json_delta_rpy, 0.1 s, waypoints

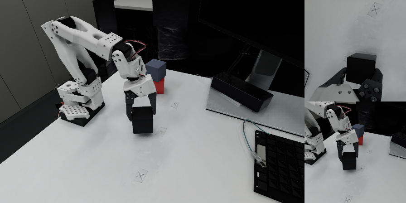R 184 4 60, 35 2 -94, -82 -48 -31, 50. Camera 326 -288 353, -31 72 -62, 92 39 -1

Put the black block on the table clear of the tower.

{"arm": {"position": {"x": 2.4, "y": 5.0, "z": -15.2}, "rotation": {"roll": 0.0, "pitch": 0.1, "yaw": 0.0}, "grip": 0.35}}
